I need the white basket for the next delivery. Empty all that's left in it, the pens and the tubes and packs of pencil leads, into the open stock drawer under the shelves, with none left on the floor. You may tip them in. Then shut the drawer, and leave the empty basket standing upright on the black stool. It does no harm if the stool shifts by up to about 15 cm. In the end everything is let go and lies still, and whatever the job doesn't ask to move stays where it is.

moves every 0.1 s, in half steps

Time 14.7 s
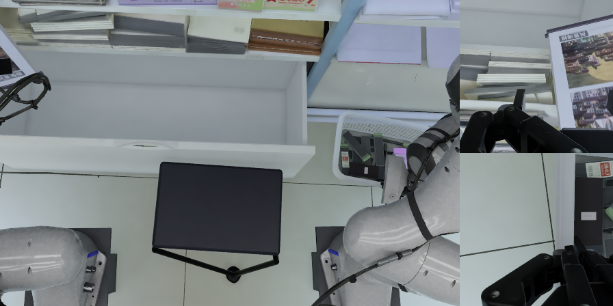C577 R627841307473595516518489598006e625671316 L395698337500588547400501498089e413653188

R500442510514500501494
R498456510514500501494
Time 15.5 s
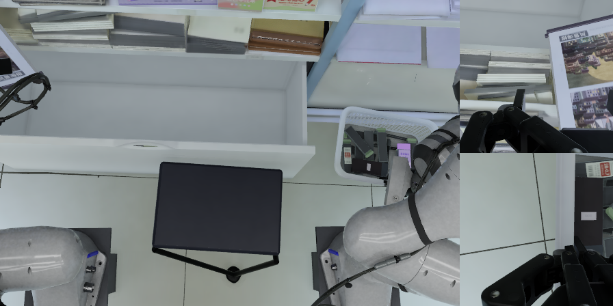C577 R627834308473594522518483597006e624664312 L395698337500588547400501498089e413653188

hold
R500506498
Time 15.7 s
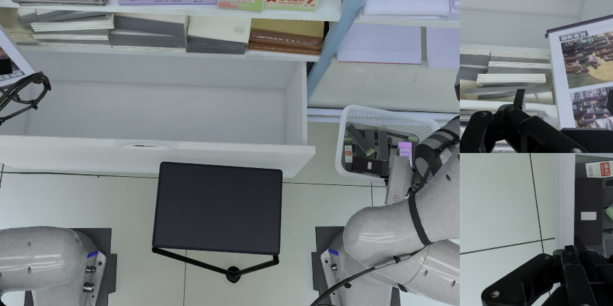C577 R627833309473594523518482597006e624663311 L395698337500588547400501498089e413653188

R500508498
R498508498
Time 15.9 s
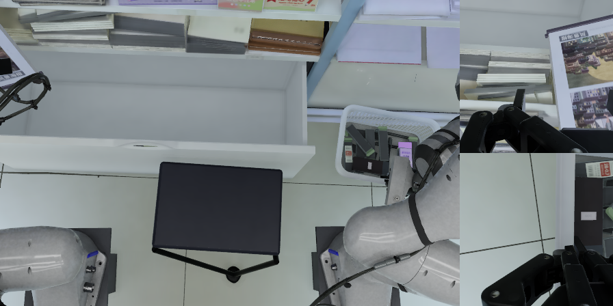C577 R627833309473594523518482597006e624663311 L395698337500588547400501498089e413653188

R498508498
R498508498
R512484491498488502494
R525460483500476500494
